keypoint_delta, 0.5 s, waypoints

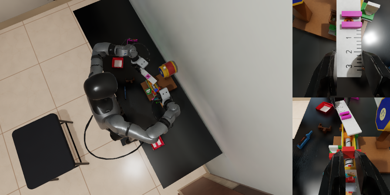R 74 1072 342, -43 50 75, 87 1 49, 15. L -26 1108 498, 40 83 -38, -69 0 -72, 35. Camera 1257, 0 96 28, 100 0 0

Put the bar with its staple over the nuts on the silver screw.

R501498505515492514489490498 L527488498499499510457499452
